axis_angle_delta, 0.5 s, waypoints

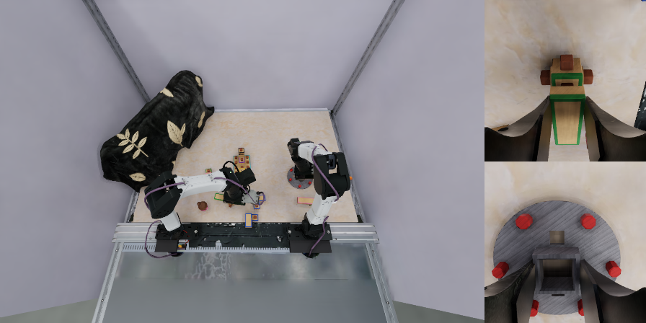R 284 -317 24, -9 -49 -86, -98 18 0, 44. L 147 57 56, -4 -10 -99, -98 18 2, 31. Camera -150 -21 979, 48 2 -88, 1 -100 -2

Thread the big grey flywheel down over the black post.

right position: 0.0 0.0 0.0; gripper: 0.0
left position: -1.6 1.5 -2.3; rotation: 0.69 0.72 0.05 5.2; gripper: 0.0
